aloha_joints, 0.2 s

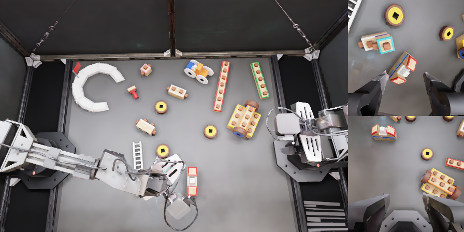R joints 4 -50 39 -3 76 4, 0 -290 239, -1 44 -90, 100 1 0, 51. L joints -16 13 1 16 63 30, -68 9 159, 17 -32 -93, 57 -74 36, 55. Camera -146 0 925, 31 0 -95, -3 -100 -1
[-0.273, 0.228, 0.015, 0.288, 1.094, 0.523, 0.98, 0.070, -0.864, 0.680, -0.051, 1.326, 0.062, 0.90]

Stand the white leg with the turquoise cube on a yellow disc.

[-0.308, 0.216, 0.074, 0.339, 1.067, 0.636, 0.99, 0.070, -0.864, 0.680, -0.051, 1.326, 0.062, 0.92]
